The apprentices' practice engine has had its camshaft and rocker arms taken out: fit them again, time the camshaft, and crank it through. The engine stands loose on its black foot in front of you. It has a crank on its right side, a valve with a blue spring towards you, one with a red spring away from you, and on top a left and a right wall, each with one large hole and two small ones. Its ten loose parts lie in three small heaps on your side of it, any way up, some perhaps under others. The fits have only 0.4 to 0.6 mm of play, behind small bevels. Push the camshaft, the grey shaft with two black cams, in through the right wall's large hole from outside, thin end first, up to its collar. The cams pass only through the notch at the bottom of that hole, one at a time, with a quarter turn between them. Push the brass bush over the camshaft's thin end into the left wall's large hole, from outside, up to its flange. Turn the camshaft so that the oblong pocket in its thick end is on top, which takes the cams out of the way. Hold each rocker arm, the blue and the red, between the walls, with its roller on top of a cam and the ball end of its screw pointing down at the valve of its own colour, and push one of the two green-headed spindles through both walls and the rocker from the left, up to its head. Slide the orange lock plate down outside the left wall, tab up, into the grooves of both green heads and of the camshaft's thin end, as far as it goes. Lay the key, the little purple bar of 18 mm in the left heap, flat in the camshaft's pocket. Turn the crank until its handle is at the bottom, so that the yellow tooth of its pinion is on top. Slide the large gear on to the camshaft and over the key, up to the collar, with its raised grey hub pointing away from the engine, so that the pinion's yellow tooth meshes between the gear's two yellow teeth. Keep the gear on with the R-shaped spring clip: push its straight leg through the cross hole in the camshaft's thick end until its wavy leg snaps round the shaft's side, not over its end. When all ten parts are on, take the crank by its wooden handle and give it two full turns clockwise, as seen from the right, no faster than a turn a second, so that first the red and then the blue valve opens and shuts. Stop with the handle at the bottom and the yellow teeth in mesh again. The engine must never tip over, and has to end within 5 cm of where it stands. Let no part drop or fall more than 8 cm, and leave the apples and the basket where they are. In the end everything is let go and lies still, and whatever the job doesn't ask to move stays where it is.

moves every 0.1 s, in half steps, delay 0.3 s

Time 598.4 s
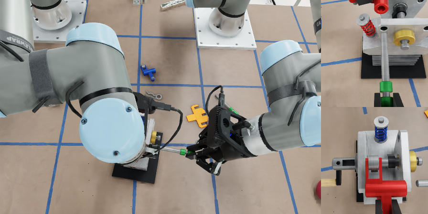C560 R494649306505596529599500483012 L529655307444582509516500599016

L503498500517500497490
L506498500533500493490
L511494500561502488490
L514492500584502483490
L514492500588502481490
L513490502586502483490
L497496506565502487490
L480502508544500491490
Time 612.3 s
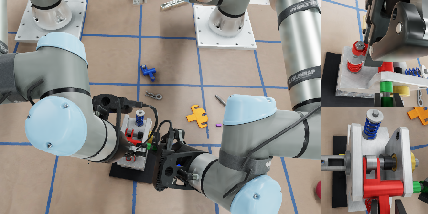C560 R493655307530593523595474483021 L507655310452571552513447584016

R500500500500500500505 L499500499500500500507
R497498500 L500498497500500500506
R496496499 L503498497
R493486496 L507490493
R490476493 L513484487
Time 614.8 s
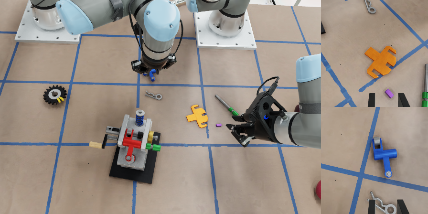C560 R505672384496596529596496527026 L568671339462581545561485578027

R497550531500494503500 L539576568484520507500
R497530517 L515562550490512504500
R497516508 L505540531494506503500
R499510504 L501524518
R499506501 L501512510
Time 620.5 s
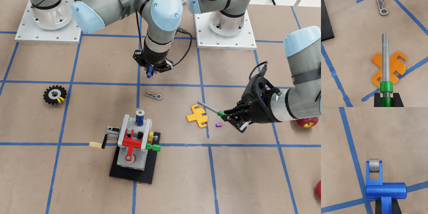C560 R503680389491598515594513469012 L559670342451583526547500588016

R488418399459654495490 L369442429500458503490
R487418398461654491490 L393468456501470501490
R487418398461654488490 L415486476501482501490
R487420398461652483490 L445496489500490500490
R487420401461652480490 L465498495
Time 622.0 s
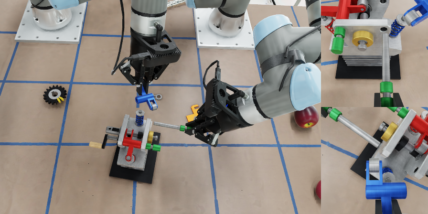C560 R498645345494595468408483465012 L529655324444582509515500599016

R496534470489544483490
R496542484493526490490
R497536491497514494490
R499524496499506496490
R499516499
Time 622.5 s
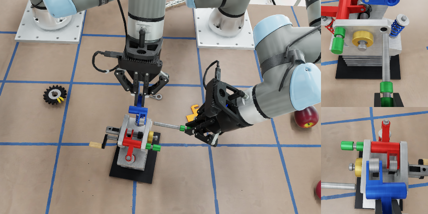C560 R497645335494592461401498511012 L529655324444582509515500599016

R499508499
R499506499
R499504499
hold
hold
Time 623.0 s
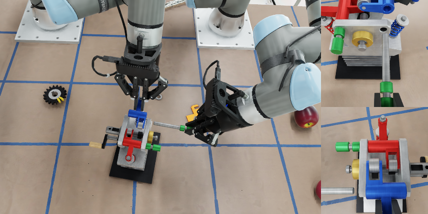C560 R496648335494591460401500515012 L529655324444582509515500599016

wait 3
R500502500499500501490 L497498500
R501506499497502503490 L493498499497500497490
R500512497 L490498498
R501516499 L484498498
R501520499 L482500501
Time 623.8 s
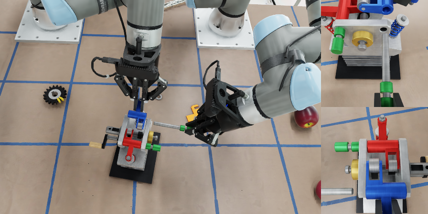C560 R496648334494591460401500516012 L529655324444582509515500599016

R501522499 L480500503
R503524500 L480502505
R501524501 L480502505
R500526500 L484502504
R500524500 L487502504
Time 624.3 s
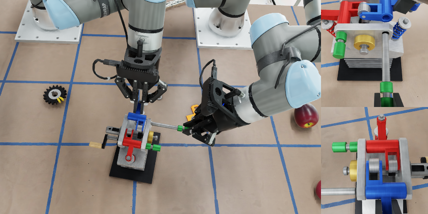C560 R496651334493591459401500516012 L527655323445583507515501599016

R500518500 L491502503
R500512500 L494502503
R500508500 L496502501
hold
hold
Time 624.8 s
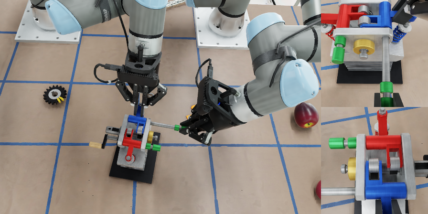C560 R496654334493591459401499516012 L525655324445583507515501599016

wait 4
L499500501
L494500503
L486500503
L479500504
L474500505
L472500505
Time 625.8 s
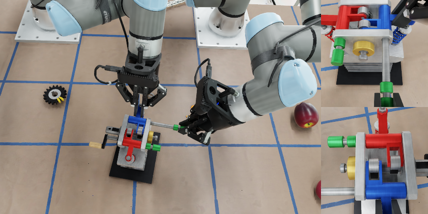C560 R496655334493591459401499516012 L525655324445583508515501599016

R503498500501500499514 L469500505
R504498499501500499507 L469500505
R504498499499500482507 L467500504
R504498499495500466507 L467500504
R504498499495500466500 L467500504
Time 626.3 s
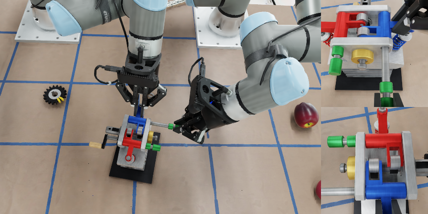C560 R496655334493591459401499516012 L521655325445583508515501599016

R501500501495500472500 L467500504
R501500501496500482500 L469500505
R501500501497500491500 L470500504
L473500504
L475500503
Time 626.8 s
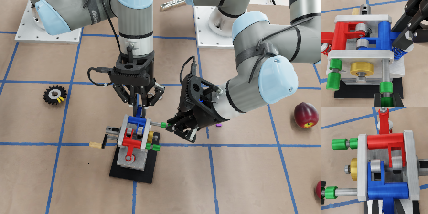C560 R497655334504591458402512516019 L516655325445583508515501599016

L476500504
L476500504
L476500504
L476500504
L482500501
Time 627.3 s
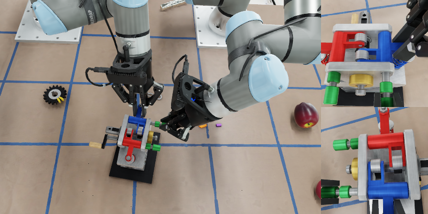C560 R497655334507590457403515516019 L512655326445583508515501599016

L487500501
L493500501
L494500500
hold
hold
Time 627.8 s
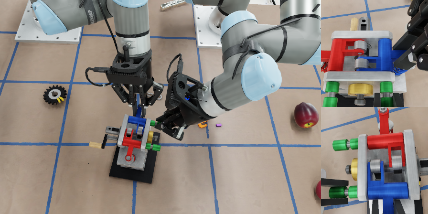C560 R497655334507590457403515516019 L509655326445583508515501599016

hold
R501500499501500499505 L497500500499500501514
R501500499500500497505 L497500500499500501507
R500500500500500497505 L497498500499500501508
R500500500500500497505 L497498500500500500508
R497498500 L500496500500500500507
R496496501 L504494499
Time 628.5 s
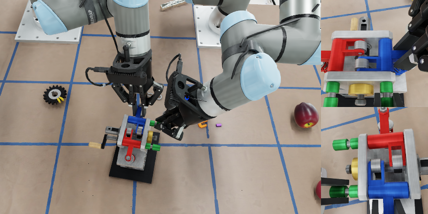C560 R497655334507590457403515516021 L509655326445583507515501599016

R496486507 L511484497
R494476511 L516476496
R487464504499498501500 L521468496
R482452496 L526462495
R469446483494478500500 L528456495499504501500
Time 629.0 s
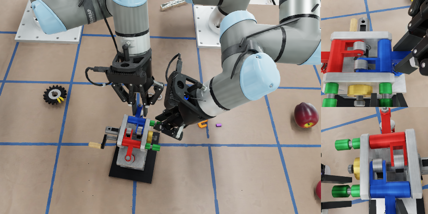C560 R497654334508590457403516516024 L509655327445583508515501599023

R459440473490462498500 L533452496497508500500
R431462464480430497507 L538458505497530500500
R406486458473406495507 L544466513494550500500
R380516455466382494507 L549490533493582499500
R362538453461366491507 L555516550490606498500
